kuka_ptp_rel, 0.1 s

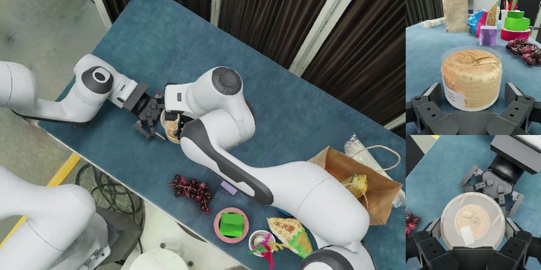R joints -22 58 74 -110 -43 127 -105, 419 214 153, -23 30 -93, 80 60 0, 81. L joints -96 -62 131 -131 -17 130 93, 413 239 20, 5 -95 -30, -100 -6 1, 85. Camera 202 -32 1377, 18 13 -98, 59 -81 0

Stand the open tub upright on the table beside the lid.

R: GRIP(65.5)
L: PTP_REL {A1 0.59, A2 0.53, A3 0.07, A4 0.82, A5 0.31, A6 -1.60, A7 -0.19}
L: GRIP(85.0)
